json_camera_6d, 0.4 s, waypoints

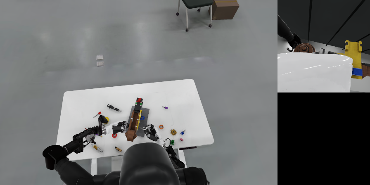R 41 240 1036, -77 -35 -53, 18 -92 35, 16, tips -57 135 183, -64 171 194, -55 135 143, -77 133 138, -98 136 136. L -64 222 1048, 91 -1 -41, 36 -47 81, 3, tips 22 141 188, 27 165 198, 30 137 150, 52 135 148, 72 138 148. Camera 1229, -2 -50 -87
{"right": {"position": [0.041, 0.240, 1.036], "rotation": [0.607, -0.172, -0.776, 0.181, -0.921, 0.346], "gripper": 0.016, "thumb": [-0.057, 0.135, 0.183], "index": [-0.064, 0.171, 0.194], "middle": [-0.055, 0.135, 0.143], "ring": [-0.077, 0.133, 0.138], "little": [-0.098, 0.136, 0.136]}, "left": {"position": [-0.064, 0.222, 1.048], "rotation": [0.198, 0.883, 0.425, 0.361, -0.469, 0.806], "gripper": 0.003, "thumb": [0.022, 0.141, 0.188], "index": [0.027, 0.165, 0.198], "middle": [0.030, 0.137, 0.150], "ring": [0.052, 0.135, 0.148], "little": [0.072, 0.138, 0.148]}}

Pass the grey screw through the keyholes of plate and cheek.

{"right": {"position": [0.033, 0.238, 1.036], "rotation": [0.607, -0.175, -0.775, 0.182, -0.919, 0.350], "gripper": 0.000, "thumb": [-0.057, 0.135, 0.183], "index": [-0.064, 0.170, 0.194], "middle": [-0.055, 0.135, 0.143], "ring": [-0.077, 0.133, 0.138], "little": [-0.098, 0.136, 0.136]}, "left": {"position": [-0.065, 0.222, 1.048], "rotation": [0.199, 0.883, 0.425, 0.361, -0.469, 0.806], "gripper": 0.003, "thumb": [0.022, 0.141, 0.188], "index": [0.027, 0.165, 0.198], "middle": [0.030, 0.137, 0.150], "ring": [0.052, 0.135, 0.148], "little": [0.072, 0.138, 0.148]}}
